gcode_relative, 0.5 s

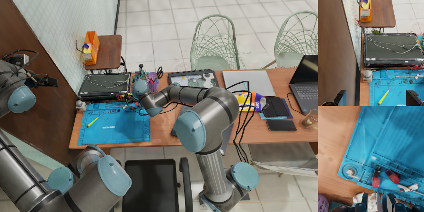R 507 99 86, 37 18 -91, -42 91 0, 32. L 376 463 419, 47 -2 -88, 0 -100 2, 87. Camera -165 -41 1070, 53 0 -85, -3 -100 -2

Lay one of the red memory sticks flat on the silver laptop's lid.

T1 G91 G1 X0.7 Y-1.2 Z-1.2 A0.0 B0.0 C0.0 S32.9
T2 G91 G1 X0.0 Y0.0 Z0.0 A0.0 B0.0 C0.0 S87.6
